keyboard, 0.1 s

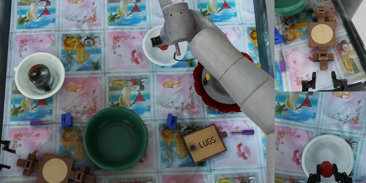R 80 1007 467, -6 96 27, 97 0 22, 28. L -359 1033 132, 60 79 -14, -22 0 -97, 37. Camera 1089, 0 95 30, 100 0 0

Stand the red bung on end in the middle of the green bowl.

R> a11 r6 s21 q3 x28
